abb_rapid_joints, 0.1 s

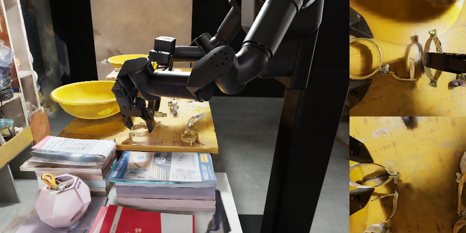R joints -32 -24 42 -90 59 -38 83, 418 -65 44, 15 12 -98, 22 96 15, 46. L joints -38 27 -47 -77 -17 13 -76, 449 74 28, -12 -48 -87, -97 24 0, 73. Camera 291 1002 459, 3 -93 -37, -100 -3 1
T_ROB_R: MoveAbsJ [-32.4,-24.0,42.5,-89.9,59.2,-38.2,83.1], vmax, fine, tool0;
T_ROB_R: g_MoveTo 46.5;
T_ROB_L: MoveAbsJ [-37.9,27.5,-46.9,-76.8,-17.0,12.5,-76.2], vmax, fine, tool0;
T_ROB_L: g_MoveTo 73.5;

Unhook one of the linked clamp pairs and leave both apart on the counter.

T_ROB_R: MoveAbsJ [-31.9,-23.4,43.1,-89.2,59.8,-36.5,85.3], vmax, fine, tool0;
T_ROB_R: g_MoveTo 0.6;
T_ROB_L: MoveAbsJ [-39.9,26.9,-47.5,-71.7,-16.3,6.3,-77.0], vmax, fine, tool0;
T_ROB_L: g_MoveTo 32.9;
